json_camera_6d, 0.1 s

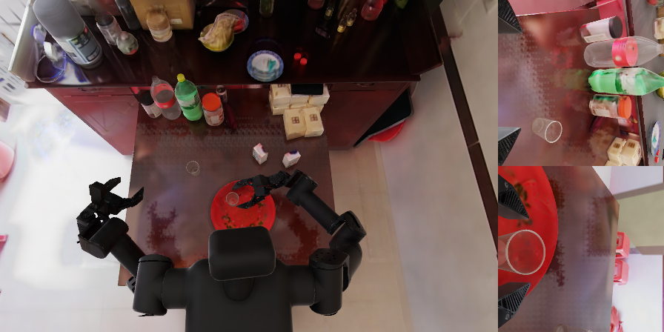R -62 146 1288, -84 38 38, -27 -91 31, 76. L -468 66 1158, 33 -52 79, 92 36 -14, 103. Camera 1357, 1 -32 -95
{"right": {"position": [-0.062, 0.146, 1.288], "rotation": [-0.467, -0.152, -0.871, -0.272, -0.912, 0.306], "gripper": 0.076}, "left": {"position": [-0.468, 0.066, 1.158], "rotation": [0.211, -0.773, -0.599, 0.921, 0.362, -0.142], "gripper": 0.103}}

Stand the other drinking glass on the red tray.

{"right": {"position": [-0.043, 0.127, 1.253], "rotation": [-0.468, -0.150, -0.871, -0.269, -0.914, 0.302], "gripper": 0.078}, "left": {"position": [-0.468, 0.066, 1.158], "rotation": [0.211, -0.773, -0.599, 0.921, 0.362, -0.142], "gripper": 0.103}}
